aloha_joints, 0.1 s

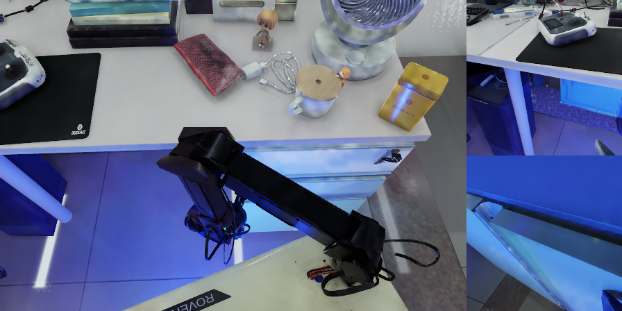R joints 39 170 66 10 54 3, 280 -229 -275, 47 -64 -61, 41 -46 79, 86. L joints -3 0 0 -10 -7 3, 235 301 108, 98 5 -21, 4 -100 -6, 87. Camera -38 -58 597, 48 -19 -86, -37 -93 0
[-0.056, 0.000, -0.002, -0.168, -0.114, 0.053, 1.00, 0.689, 2.963, 1.144, 0.183, 0.949, 0.058, 0.99]

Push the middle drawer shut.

[-0.056, 0.000, -0.002, -0.168, -0.114, 0.053, 1.00, 0.670, 2.949, 1.154, 0.218, 0.977, 0.027, 1.00]
